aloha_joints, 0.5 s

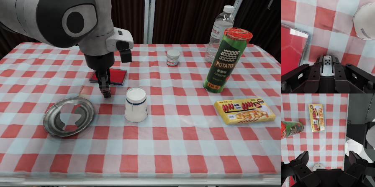R joints -1 -39 1 -154 -1 112 44, 321 -253 303, -5 -2 -100, -100 -2 5, 85. L joints -9 21 -11 -141 12 161 3, 442 76 26, 0 0 -100, -98 -20 0, 16. Camera 90 -23 377, 69 -2 -72, -2 -100 2
[-0.157, 0.366, -0.186, -2.458, 0.215, 2.813, 0.056, 0.19, -0.012, -0.689, 0.011, -2.693, -0.010, 1.953, 0.765, 1.00]

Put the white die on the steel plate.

[0.005, 0.136, -0.290, -2.668, 0.110, 2.792, 0.478, 0.00, -0.012, -0.689, 0.011, -2.693, -0.010, 1.953, 0.765, 1.00]
